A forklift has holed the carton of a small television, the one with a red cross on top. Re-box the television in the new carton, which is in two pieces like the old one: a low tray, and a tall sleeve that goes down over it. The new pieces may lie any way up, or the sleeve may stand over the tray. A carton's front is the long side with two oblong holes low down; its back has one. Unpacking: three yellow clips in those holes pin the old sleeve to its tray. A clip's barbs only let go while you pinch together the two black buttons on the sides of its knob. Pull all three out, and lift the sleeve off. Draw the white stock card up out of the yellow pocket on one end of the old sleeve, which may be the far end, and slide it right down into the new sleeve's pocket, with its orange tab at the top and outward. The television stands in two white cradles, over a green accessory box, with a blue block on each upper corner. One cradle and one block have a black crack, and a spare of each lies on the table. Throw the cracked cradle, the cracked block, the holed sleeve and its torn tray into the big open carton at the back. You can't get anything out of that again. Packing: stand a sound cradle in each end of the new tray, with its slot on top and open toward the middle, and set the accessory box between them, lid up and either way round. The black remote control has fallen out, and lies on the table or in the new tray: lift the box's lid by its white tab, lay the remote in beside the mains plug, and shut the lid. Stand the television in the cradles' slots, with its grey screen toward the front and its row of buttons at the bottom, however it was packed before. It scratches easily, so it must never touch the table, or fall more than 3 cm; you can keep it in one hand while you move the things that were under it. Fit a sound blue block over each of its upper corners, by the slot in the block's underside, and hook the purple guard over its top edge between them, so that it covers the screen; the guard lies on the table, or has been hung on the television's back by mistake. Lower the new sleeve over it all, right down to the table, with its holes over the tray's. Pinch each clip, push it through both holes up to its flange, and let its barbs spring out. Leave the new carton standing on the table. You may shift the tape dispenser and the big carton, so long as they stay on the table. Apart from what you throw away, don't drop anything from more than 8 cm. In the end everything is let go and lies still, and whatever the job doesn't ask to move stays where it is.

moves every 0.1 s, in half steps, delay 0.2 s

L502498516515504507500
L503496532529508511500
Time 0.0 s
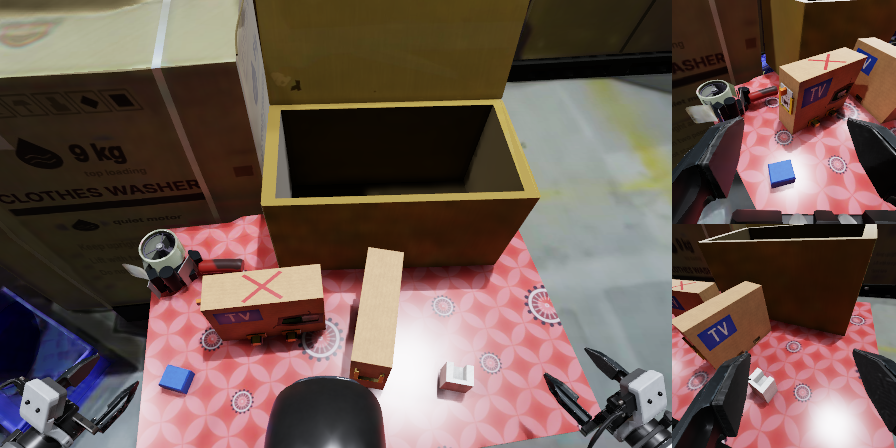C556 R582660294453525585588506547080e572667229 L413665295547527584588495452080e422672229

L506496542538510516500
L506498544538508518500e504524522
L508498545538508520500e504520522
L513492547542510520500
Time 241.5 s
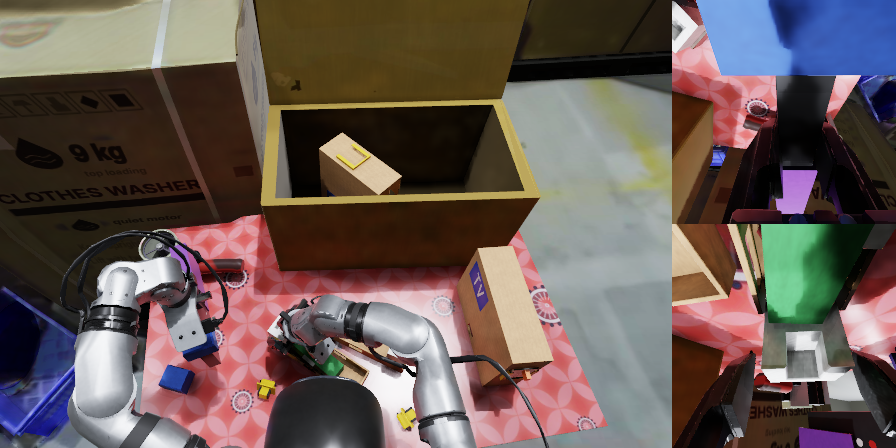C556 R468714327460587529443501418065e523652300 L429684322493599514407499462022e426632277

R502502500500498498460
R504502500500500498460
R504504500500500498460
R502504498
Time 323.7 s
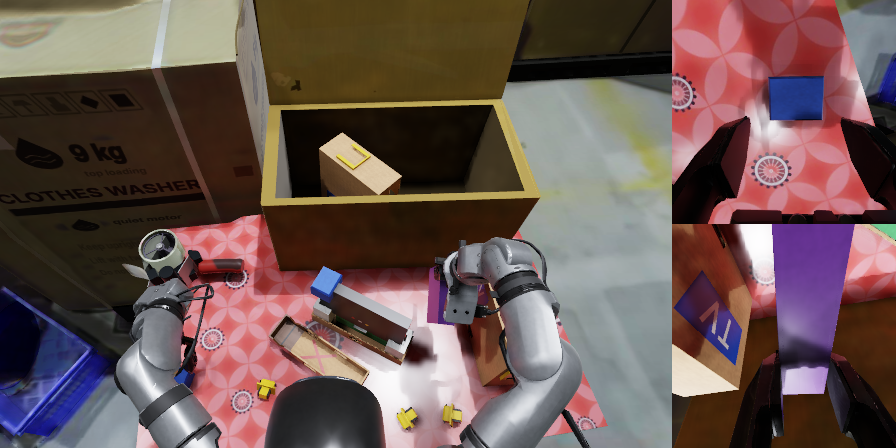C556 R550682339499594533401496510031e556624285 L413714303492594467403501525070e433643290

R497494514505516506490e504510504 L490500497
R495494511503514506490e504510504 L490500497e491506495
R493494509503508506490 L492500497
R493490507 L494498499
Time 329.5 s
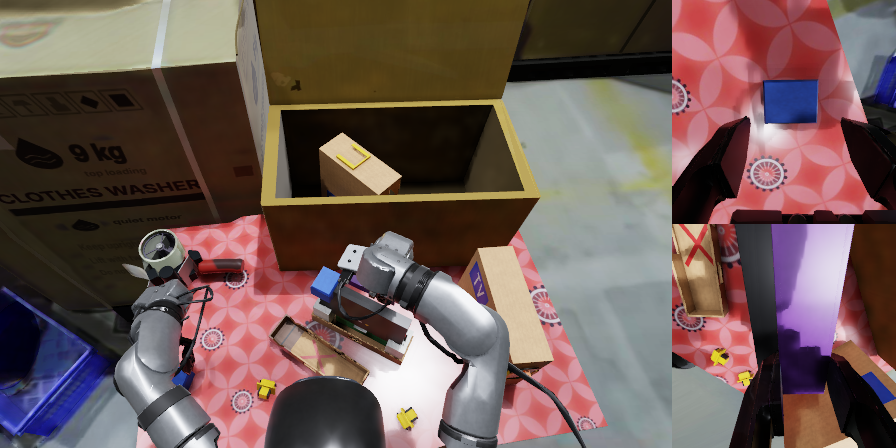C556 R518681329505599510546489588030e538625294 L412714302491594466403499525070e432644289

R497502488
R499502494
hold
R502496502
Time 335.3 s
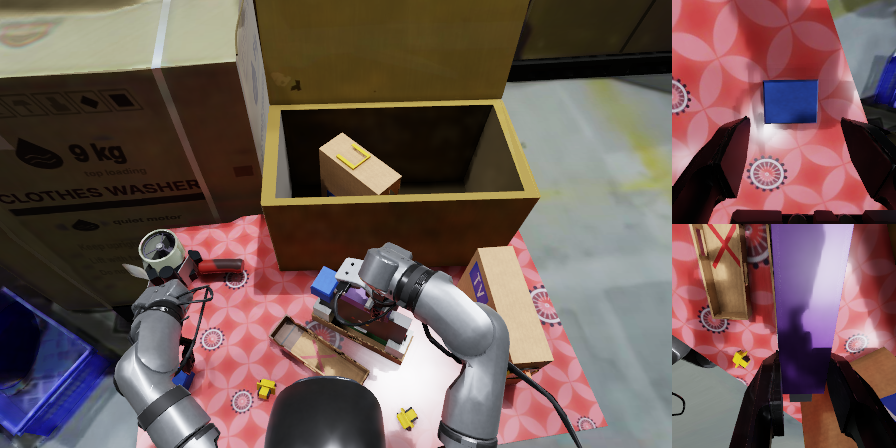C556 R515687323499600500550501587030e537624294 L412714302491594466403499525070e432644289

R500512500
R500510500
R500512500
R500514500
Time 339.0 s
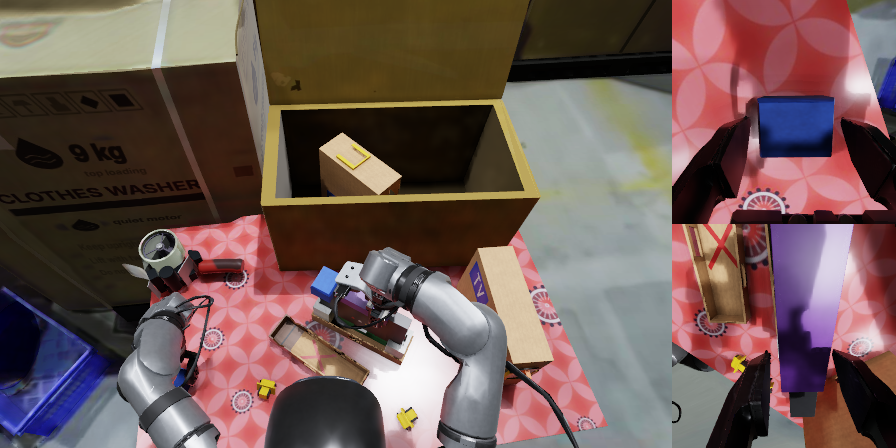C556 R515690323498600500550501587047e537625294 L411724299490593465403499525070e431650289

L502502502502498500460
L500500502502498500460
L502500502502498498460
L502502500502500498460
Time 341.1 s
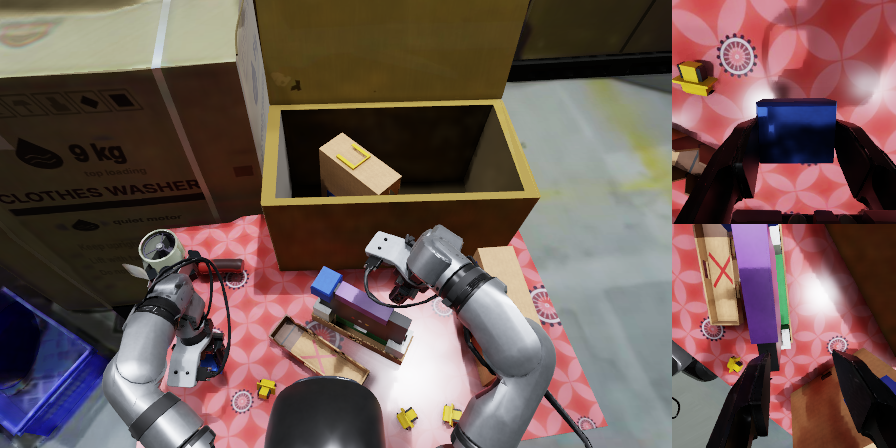C556 R524674330478597513554501584047e549620286 L434711305502597478400503504052e431640286

R535498527516502521500 L580462516503480486490
R533500525516502521500 L578460517501480486490
R535498525516502523500 L580456518501480486490
R533496525518502522500 L578456520499478488490e517484504
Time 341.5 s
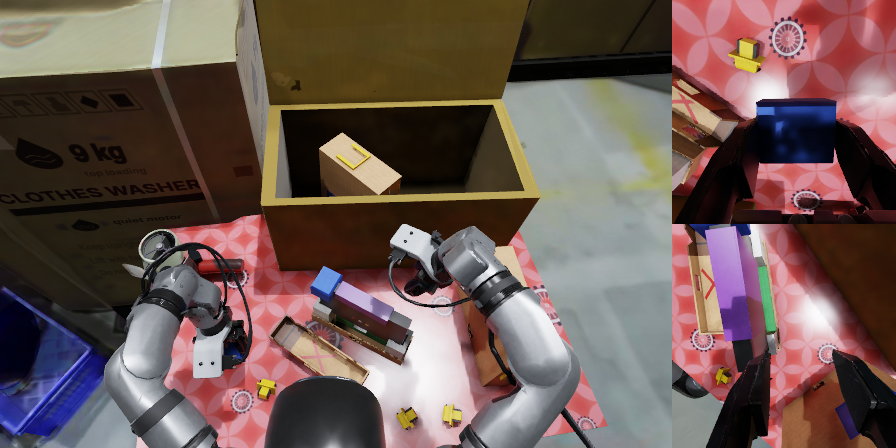C556 R530674334468592520557502582047e556622284 L445705308508598480400507494052e433635287

R533494525520500522500 L578454520499476490490e510490501
R530494523520502522500 L585450522499476488490
R518492516513500515500 L562462514501486490490
R518490516513500515500 L560462514499484490490
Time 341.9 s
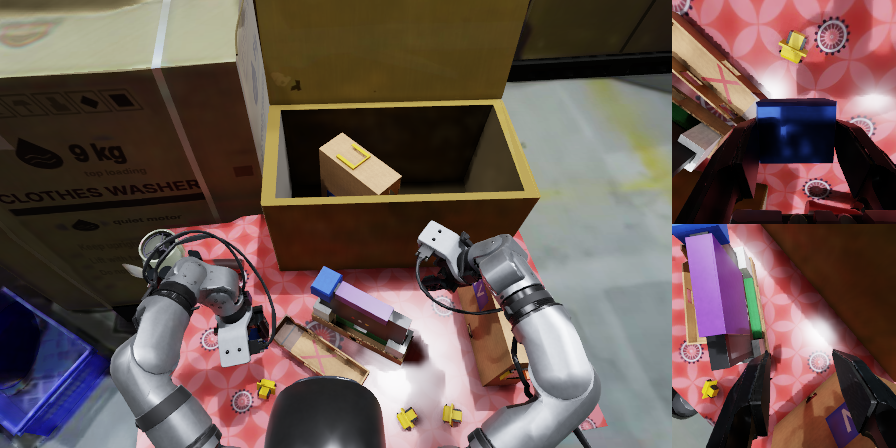C556 R537674338457585530559502581047e563626281 L456698311513597481402510481052e437632288

R524492518516502519500 L562458514497482492490
R532492519520504522500 L578446518497478492490e515494505
R517490514516502517500 L557460512497484492490e498506502
R515486513516500517532 L561458510497482490490
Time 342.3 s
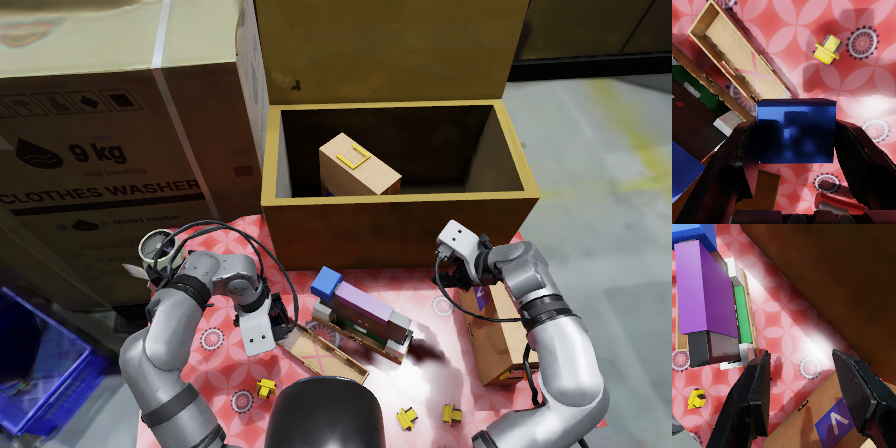C556 R543675340450578537561501579047e566629278 L466692314516597482405511472052e441629289

R521486512516502517532 L570450513497482492490
R531488513518504518519 L582444514495478492490
R517486510513504515500 L561456512497484492490
R521482510513504511500 L564462514499480492490e523494506
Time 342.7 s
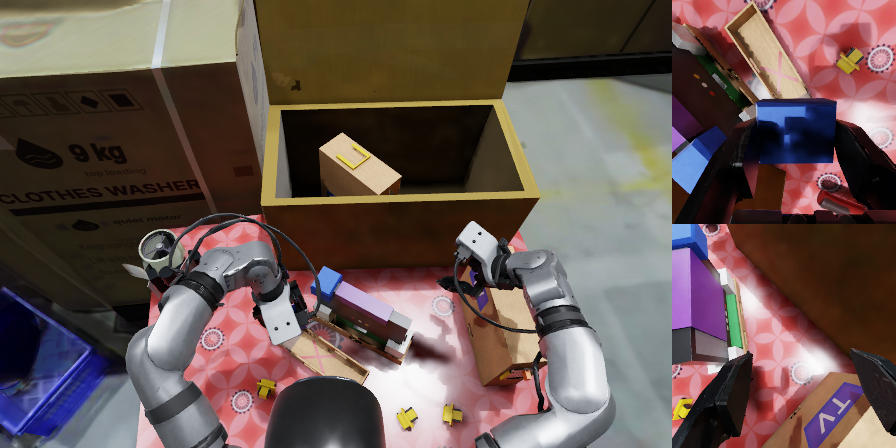C556 R548674342445571544562500578078e569632276 L476686316519596481408510461052e443628290

R533480507513506509500 L572466517497478492490e531496509
R545480508513508509500 L590462517497474492490
R529484505511504507500 L563472512497480492490
R533482507513506511500e509518493 L563474508497478494490
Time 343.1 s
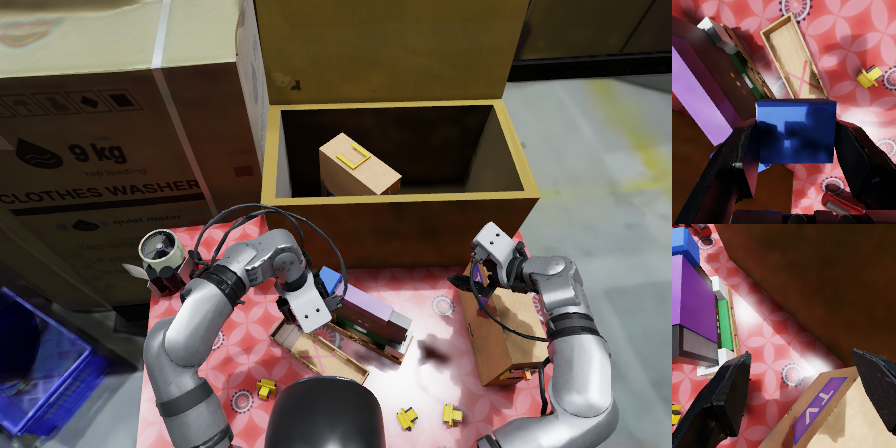C556 R554673343443565550565498576079e570634275 L487682318522596481414510450052e449626292

R545482504515510513500 L575474507495476494490
R555476505519512512500 L587474506495472494490
R555468507523512514500 L587472504495468492490
R559474502524512518500 L588470497493466495490
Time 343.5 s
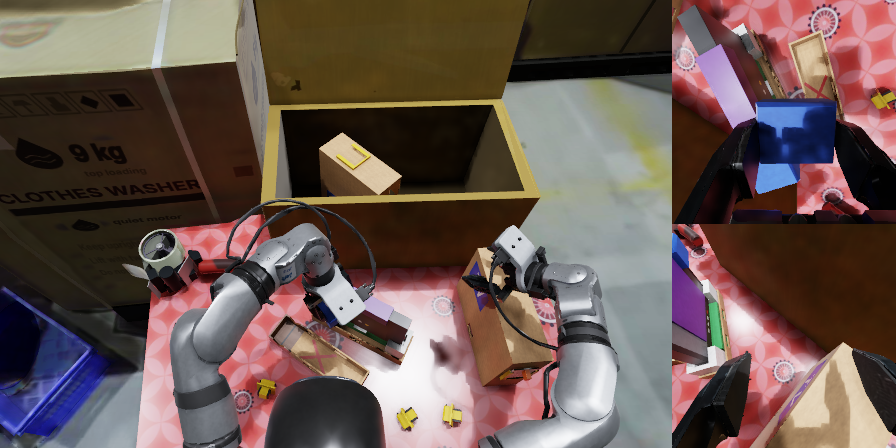C556 R561672343443559556569497572079e572637274 L498680319523596481421507439052e458626293

R556476501524514518500 L582472496493468495490
R556474499524514520500 L582476494493468495490
R556476493524514522500 L584478492493466495490
R556478493522516518500 L575480491493470495490
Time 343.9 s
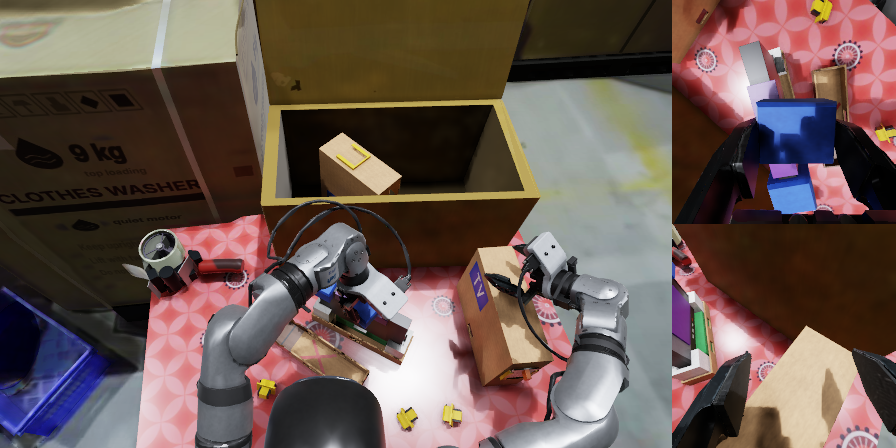C556 R571670343443548567574496567079e573641273 L513678318525595482433504426052e468626293

R561476484524518518500 L564498494494472497490
R568480473526520520500 L558518496494474497490
R558482476522518518500 L544520498494480497490
R555478470521518514500 L524504504498488496490
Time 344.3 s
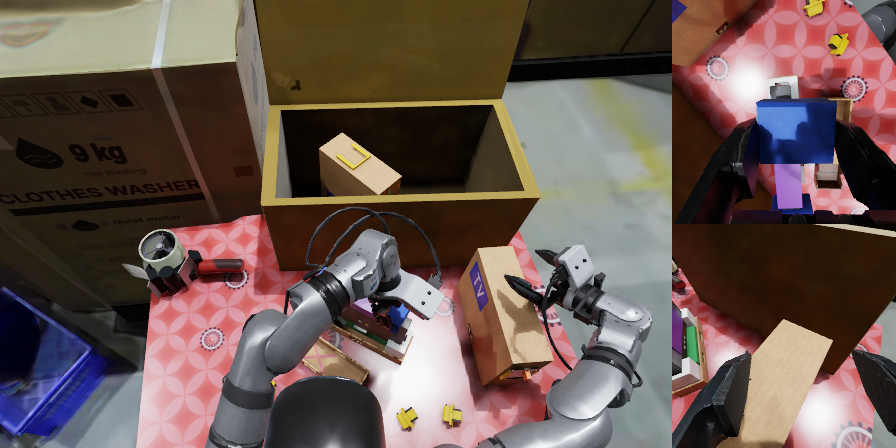C556 R581670340445535576581498559079e574646273 L525679316526595482446499416052e478628291

R558478460521520510500 L511492507501494494490
R565486449519524510500 L507490505
R561482446522522504500 L504492504
R553490443520520500500 L504490504
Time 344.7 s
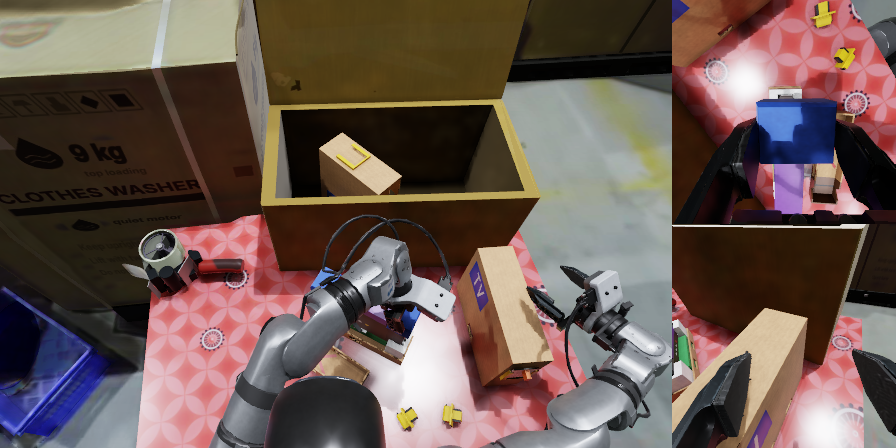C556 R591671334452524584587501549079e576652269 L529682315527594481451497413052e483631291

R550494441520518496500 L504490504
R539496442523516492500 L504490504
R530506441523516488500 L504490504
R520516440521516486500 L504490504
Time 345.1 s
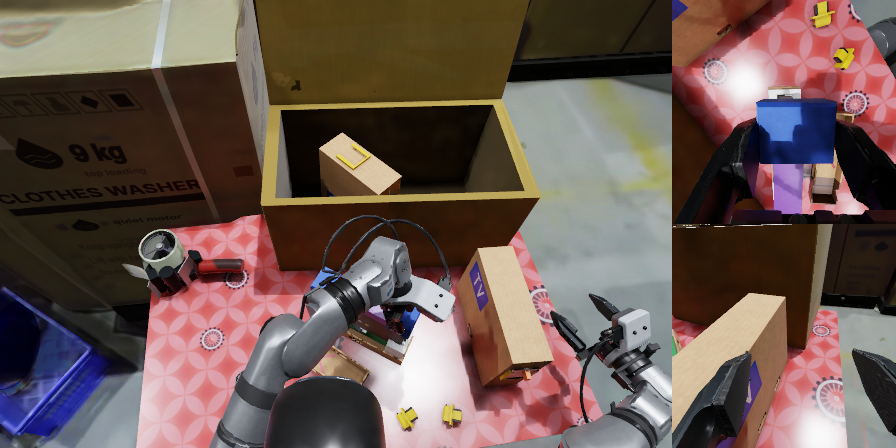C556 R601674322463518591592499538079e578655260 L529682315527594481451497413052e483631291

R511496469519510490500 L504492504
R509498465517510488500 L502494502
R509512451515512487500 L502494502
R508530433513516485500 L502494502
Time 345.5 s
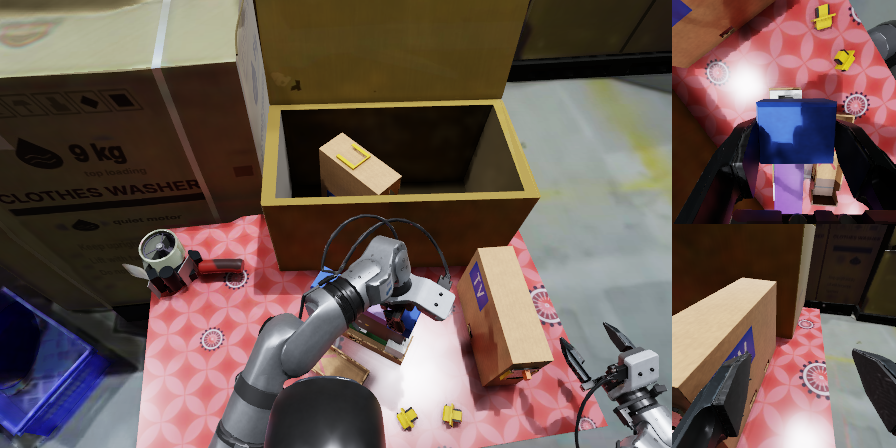C556 R604679312471512595595490530079e578659250 L529681315528594481451497413052e482631291

R504510459513510487500 L502494502
R500510458511510487500 L502494502
R495520446509514487500 L502494502
R491532431509518487500e477528434 L502494502
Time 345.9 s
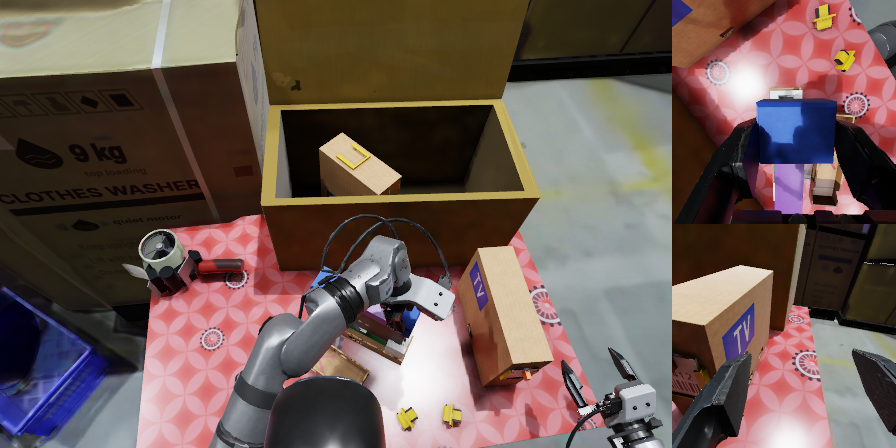C556 R604684303479508598596482522079e577662242 L529681315529594481451497413052e482631291

R494514454509512489500e481524452 L502494502
R476514462505506493500 L502494502
R464514463506506495500 L502496502
R451532449504508502500 L502496502
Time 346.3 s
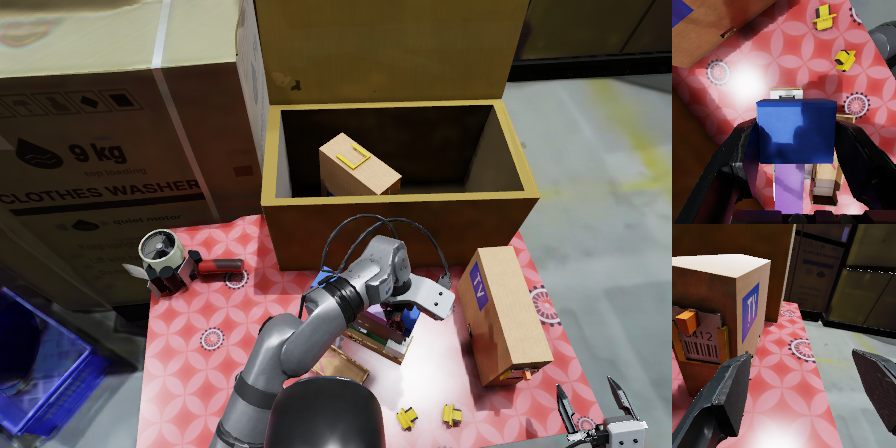C556 R603689294489503599597477512079e574667234 L529681315529594482451498413052e482631291

R438530464505504508500 L502496502
R432528479503500514500 L502496500
R431524489502498518500 L502496500
R447520489499500514500e481502472
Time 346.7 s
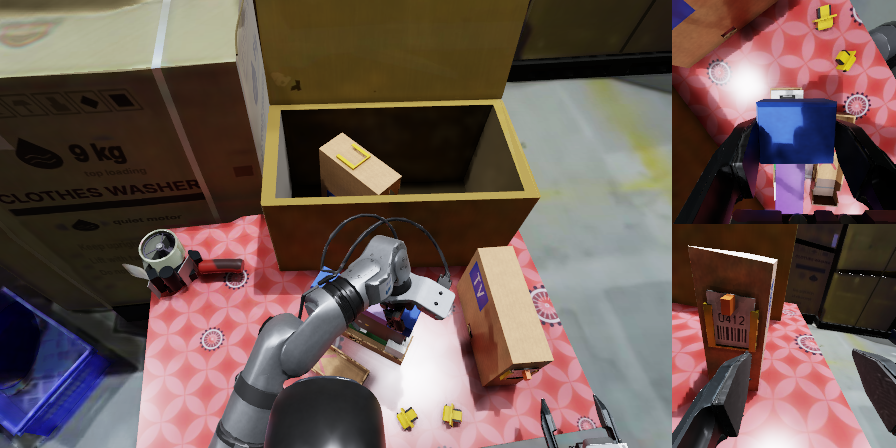C556 R595694287494499600598479506079e570668228 L529681316529594482452498412052e482631291

R457516496497498514500e486500479
R466512505495498513500
R473508509495498513500
R474510505495498513500
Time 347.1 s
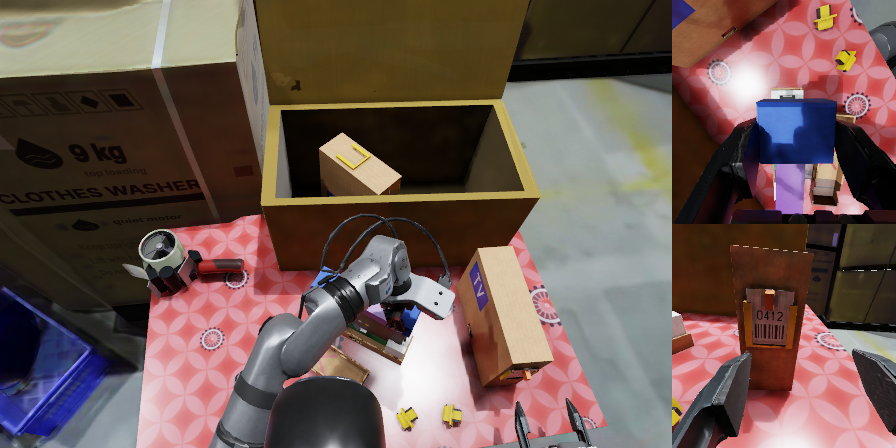C556 R586697288494496600599489505079e568669224 L529681316529594482452498412052e482631291

R480510502495498511500
R482508500495498509500
R484508500495498507500
R484506500495498507500
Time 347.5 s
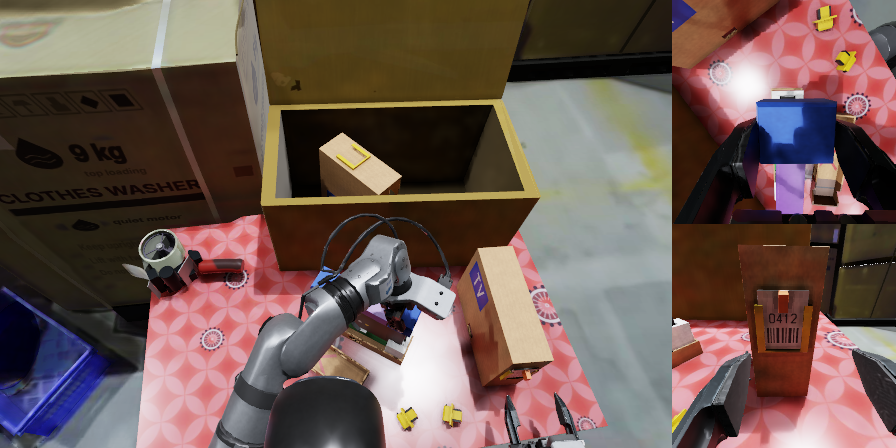C556 R582698290494496600600495506079e568669224 L529681316529594482452498413052e482631291

R484506500495496507500
R486506499497496506500
R490506497
R493504495
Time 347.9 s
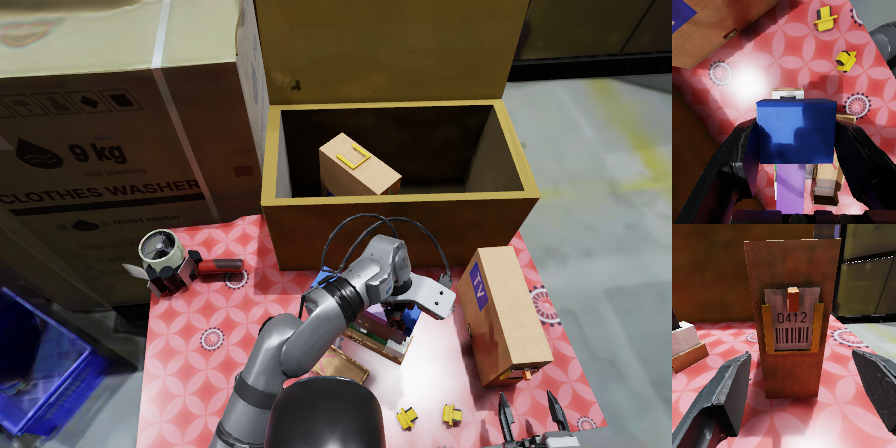C556 R580699291493496600600499507079e568669224 L529681316529594482451498413052e482631291

R495504492
R497504492
R497504492
R497502492
R499504490
R497504490
R497504490
R499504490
R499504490
R499502490
R499502492
R497502492
R497504490
R497504490
R497504490
R499504490
R499504490
R499502494
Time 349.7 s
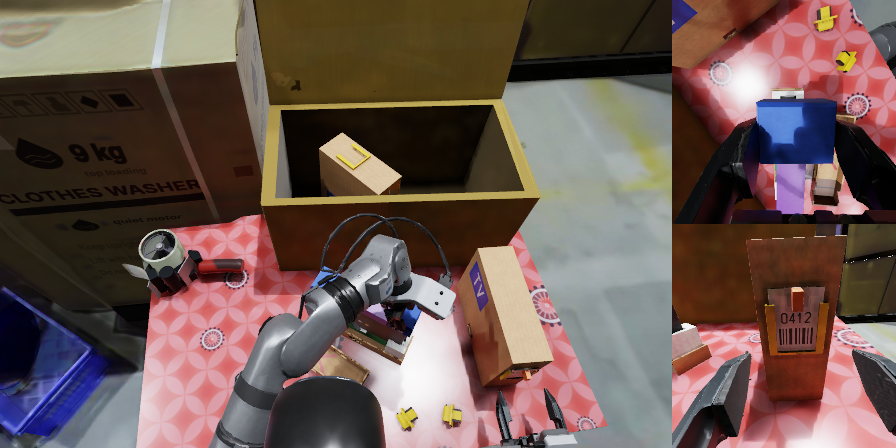C556 R579699292493496600600500507079e568669225 L530681316529594482451498413052e482631291

R499502494
R499502494
R499502494
R499502494
R499502494
R499502494 L504502500
R499502494 L508504497502500498490
R500500496 L508510497
R498500496 L504516496
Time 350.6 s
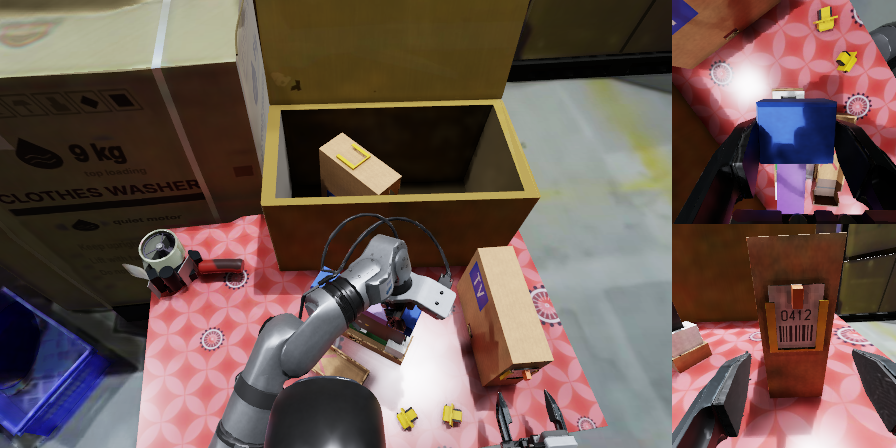C556 R579699291493497600600500507079e568669224 L530681316530594483452499413052e482631291

R500500496 L500514500
L500514498
R500500496 L500510498
L498508498
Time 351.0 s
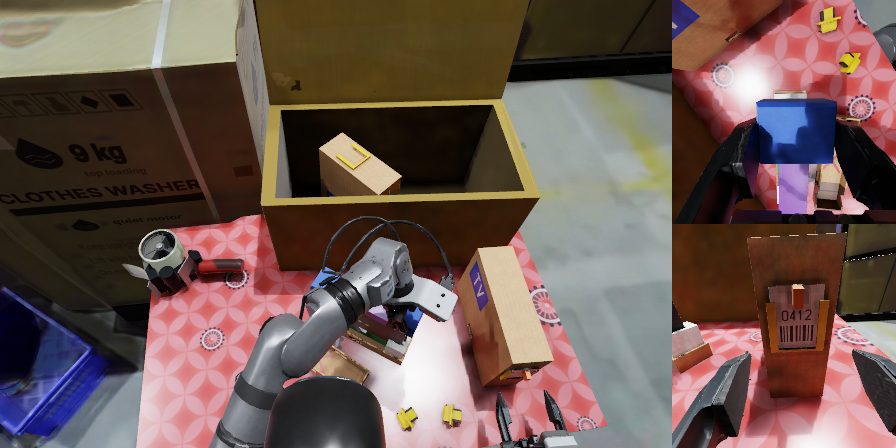C556 R579699291493497600600500507079e568669224 L531682316530594483451500413052e482631291

L498508498
L498508498
L498508498
L498506498
L498508498
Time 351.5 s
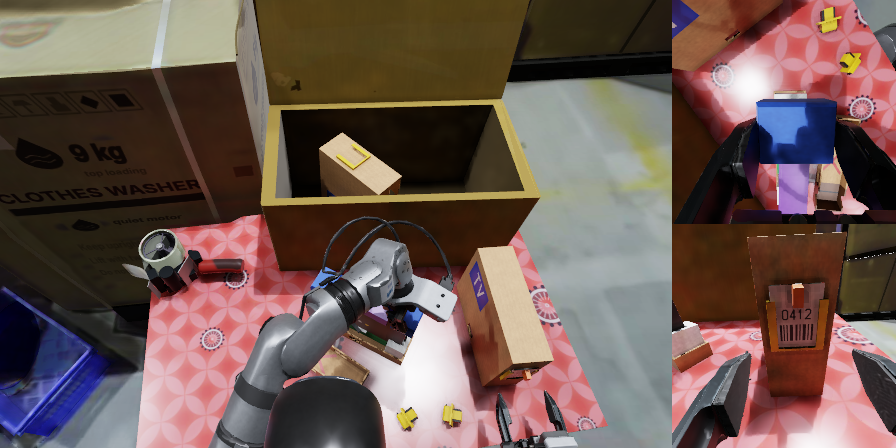C556 R579699291493497600600501507079e568669224 L531682316531594483451500413052e482631291

L498506498
L498506498
L498506498
L498506498
L498506500
L500506498
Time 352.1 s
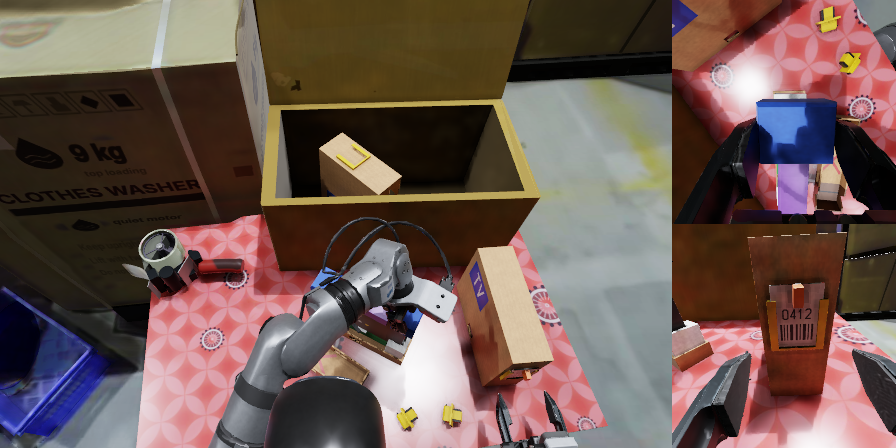C556 R579699291493497600600501507079e568669224 L531682315530594483451500413052e482631291

L500504498
L500504498
L500504500
L500504500
L500506498
L498508496
L498508496
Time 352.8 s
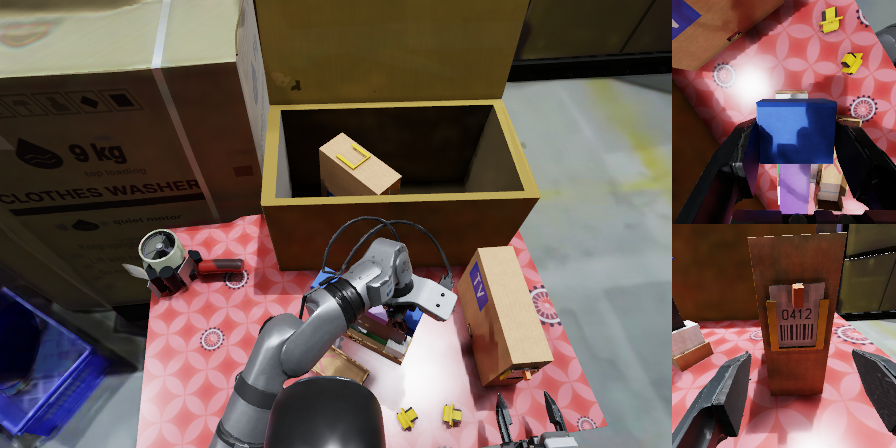C556 R579699291493497600600501507079e568669224 L531682316531594484452501412052e482631291

L498506496
L498506498
L500506498
L500504500
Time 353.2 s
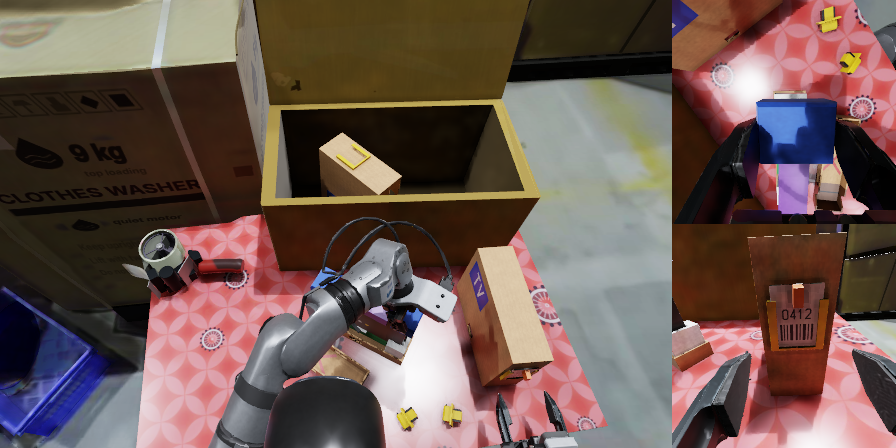C556 R579699291493497600600501507079e568669224 L531682316530594483451500413052e482631291

L500504500
L500506498
L500508498
L500508496
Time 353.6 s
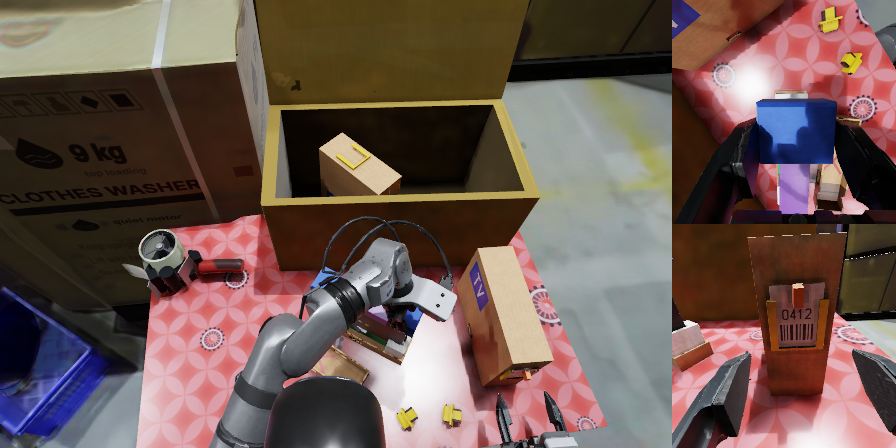C556 R579699291493497600600501507079e568669224 L531682316531594484452501412052e482631291

L500506496
L500506496
L500508496
L500510496
L500510496
L500510496
L500508496
L500508496
L500506498
L500506498
L498506498
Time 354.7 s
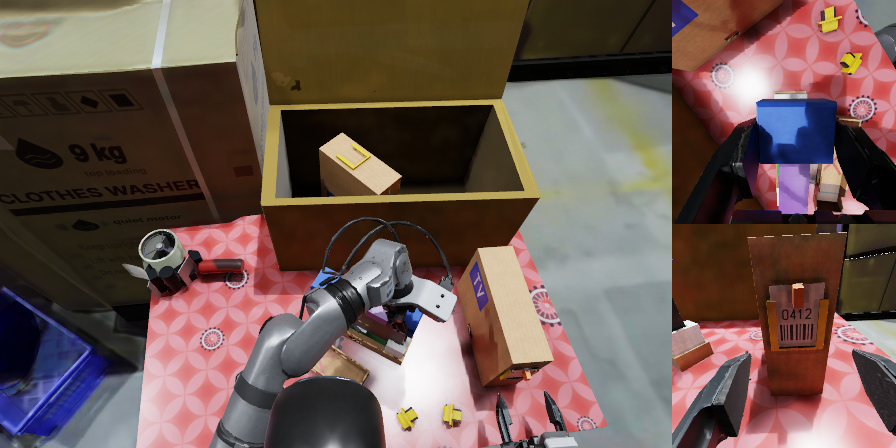C556 R579699291493497600600501507079e568669224 L531683316531594483452500413052e482631291

L498504498
L500504498
hold
hold
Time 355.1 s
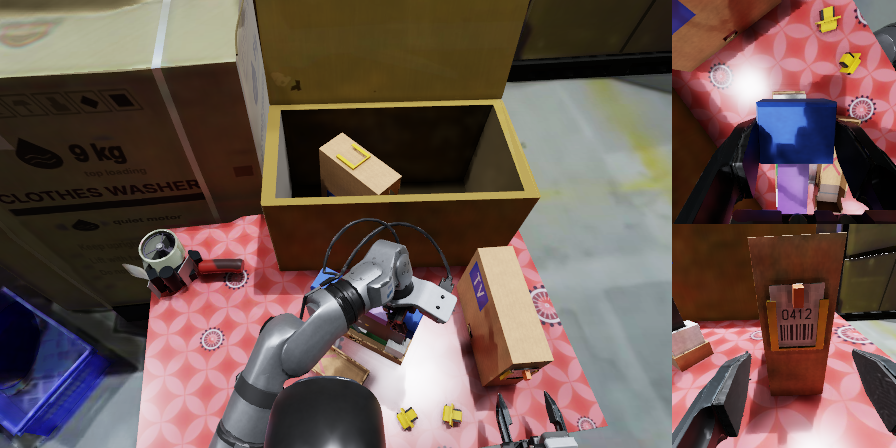C556 R579699291493497600600501507079e568669224 L531683315530594483451500413052e482631291

L500504500
L500504500
L500510502
L500514502
L500512502
L498512502
L498516500
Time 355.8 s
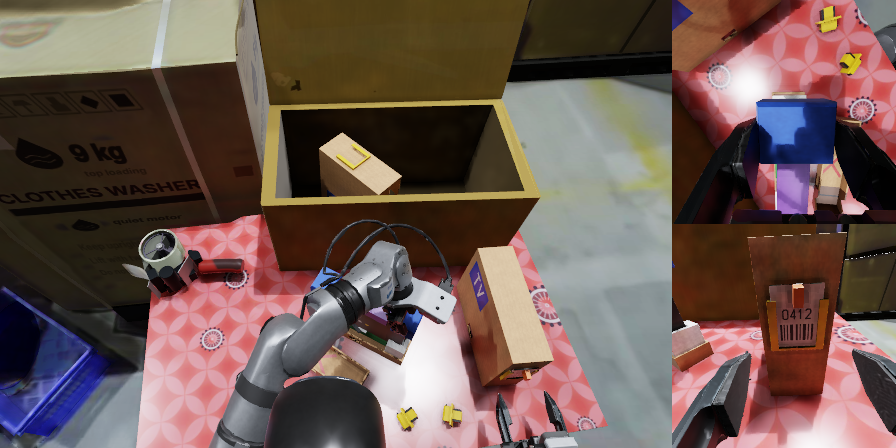C556 R579699291493497600600501507079e568669224 L531684315531594482452499413052e482632292

L498516498
L498516500
L498516500
L498514500
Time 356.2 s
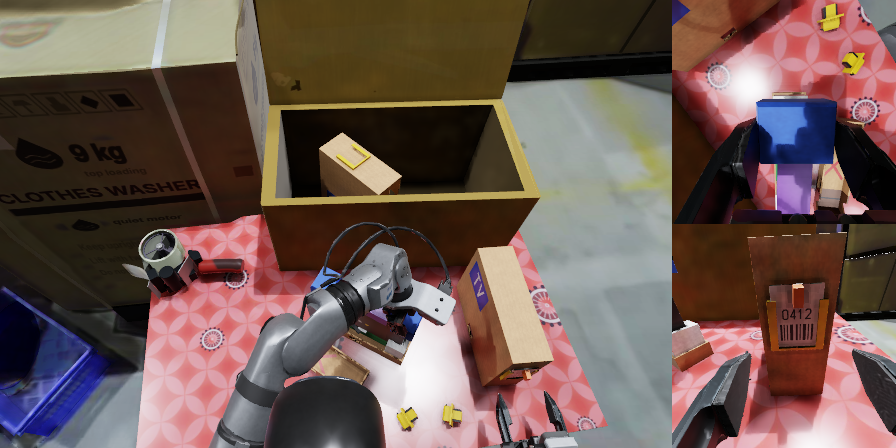C556 R579699291493497600600501507079e568669224 L531686315531594483452500413052e482633292

L494512503
L490512505
L488512505
L490512505
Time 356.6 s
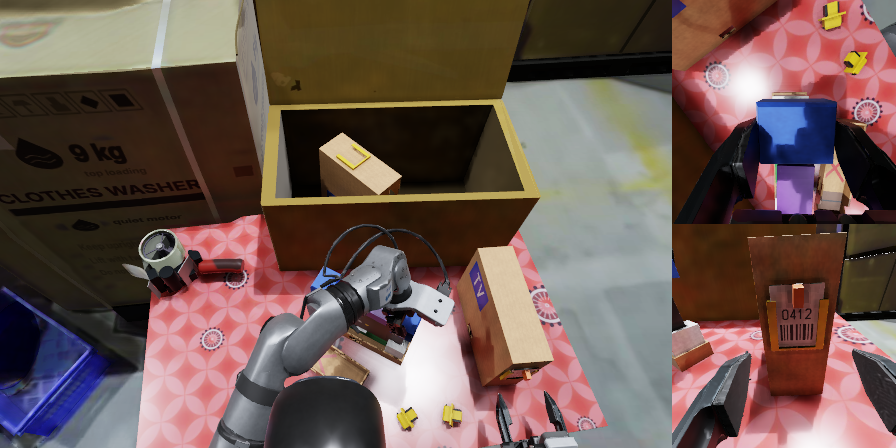C556 R579699291493497600600501507079e568669224 L531688315531593482452500412052e482633292

L494512503
L496510502
L496506502
L496504500
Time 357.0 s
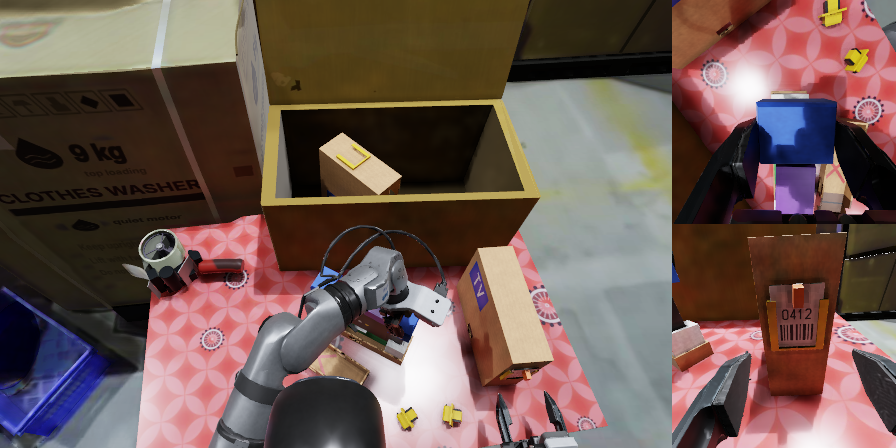C556 R579699291493497600600501507079e568669224 L530689316531593482452499412052e482634293

L496504500
L496504500
L496502502
L496502502
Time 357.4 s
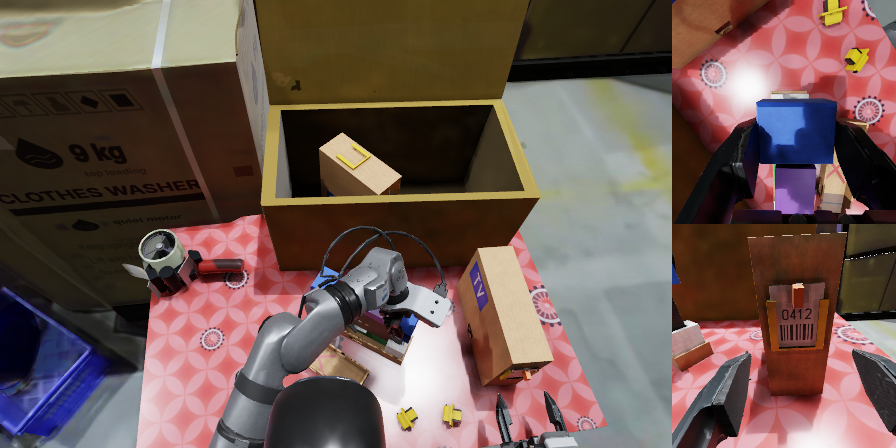C556 R579699291493497600600501507079e568669224 L530690316531593482452499413052e481634293

L496502502
L496502502
L496502502
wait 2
L498502500498500500519
L498502500498500500519
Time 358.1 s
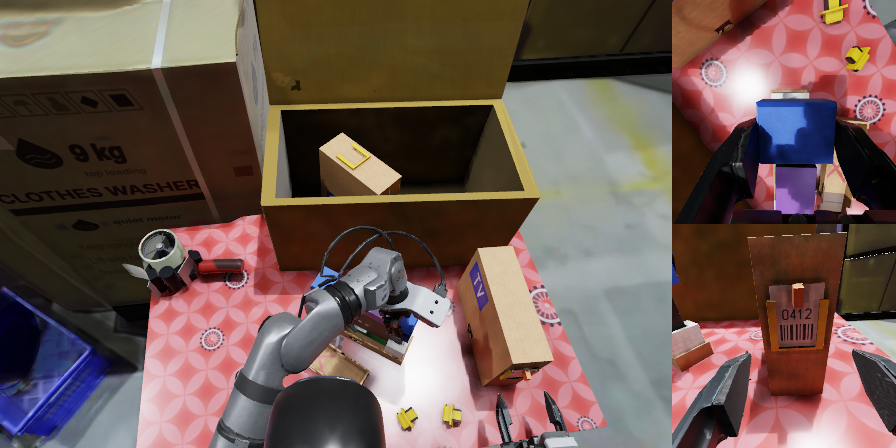C556 R579699291493497600600501507079e568669224 L530690316531594482451500413052e481634293

L500500502500500500516
hold
hold
hold
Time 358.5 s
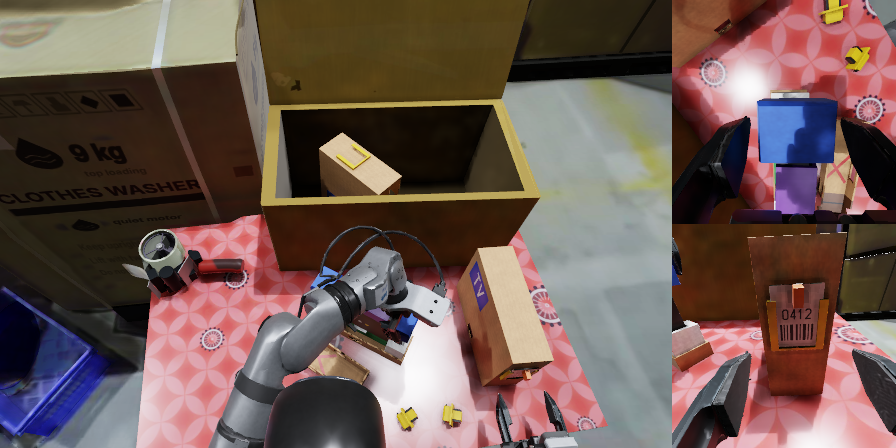C556 R579699291493497600600501507079e568669224 L530690316531593482452499412070e481634293

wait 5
L492476503
L485452508
L477438510
L473436511
L460450502500502500500
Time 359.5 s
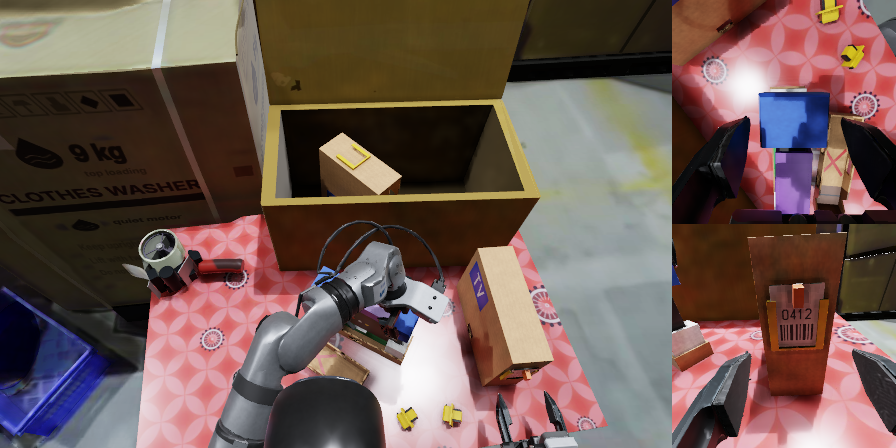C556 R579699291493497600600501507079e568669224 L528686317530594482451499413070e480632293

L449464493500504502500
L434488480498508504500
L427506473497510506500
L448512477496508504500
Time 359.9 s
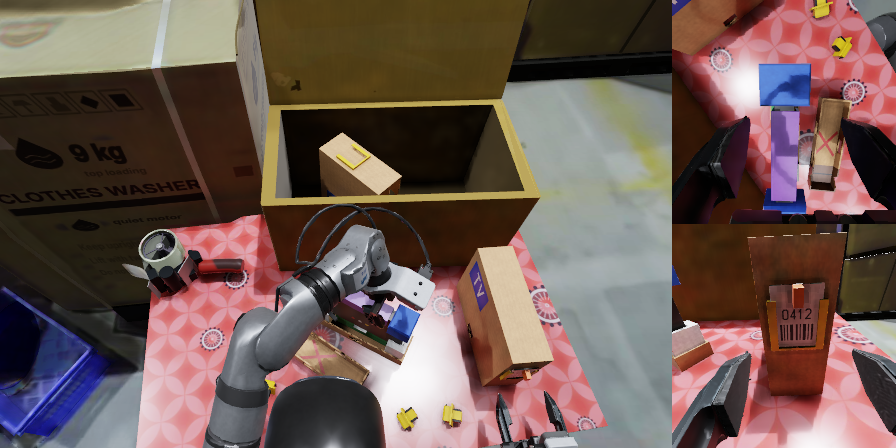C556 R579699291493497600600501507079e568669224 L520677318530594482451499413070e474626292

L451522475498508504500
L447528473500508504500
L447526473500506502500e441498498
L449538473500508504509e444506499
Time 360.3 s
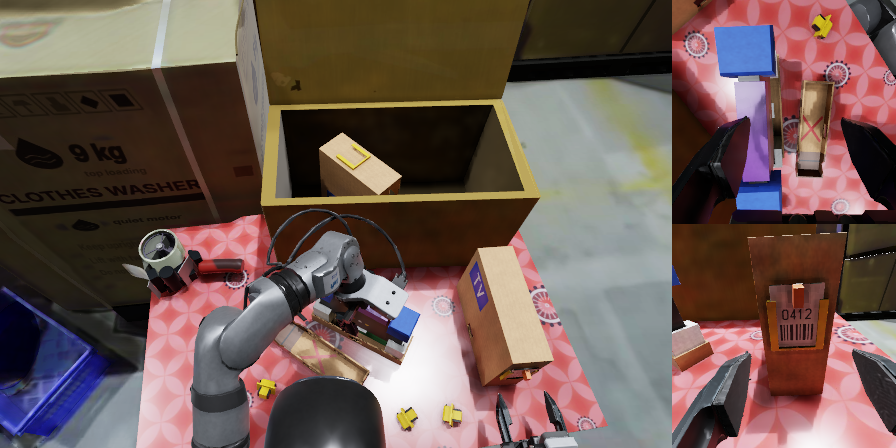C556 R579699291493497600600501507079e568669224 L509679314527594480448496414070e464622291

L451546475502508502509
L455546476502508504505
L456554480502506504500
L456562486502506504500
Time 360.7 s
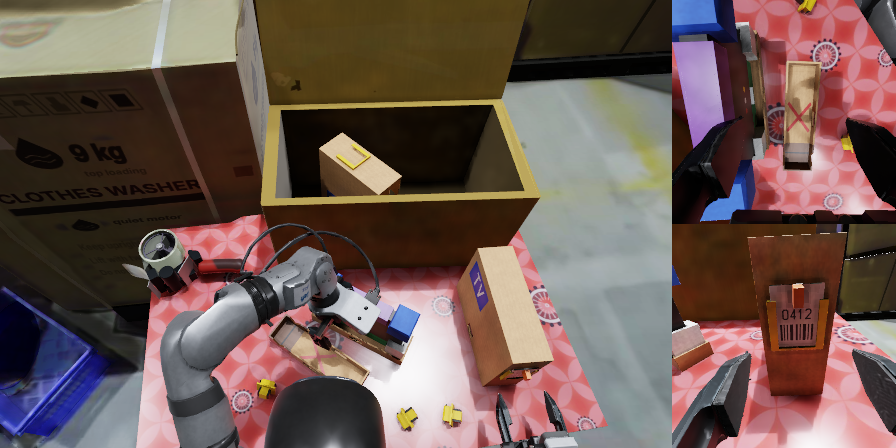C556 R579699291493497600600501507079e568669224 L498685311525595480447496415078e454623291

L459562488
L463564494502504502500
L468566499
L472564503504504502500e477542516
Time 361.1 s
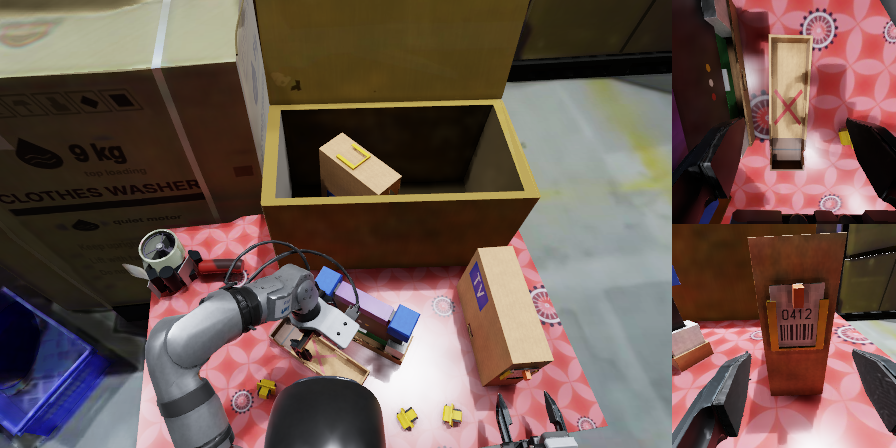C556 R579699291493497600600501507079e568669224 L490696309523595481446496416078e449626291

L484542504e481534510
L497532508506504499500
L507528509
L505530510
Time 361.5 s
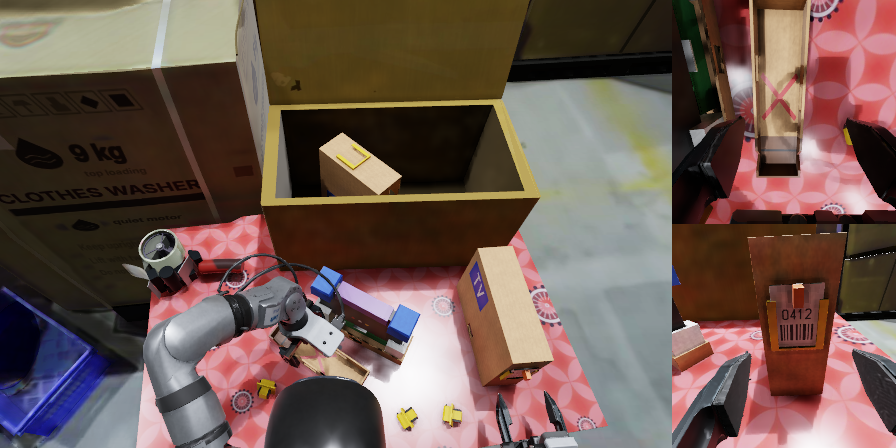C556 R579699291493497600600501507079e568669224 L484707310521596481445495416078e445633294

L507524507
L507520505
L506516503
L506514503
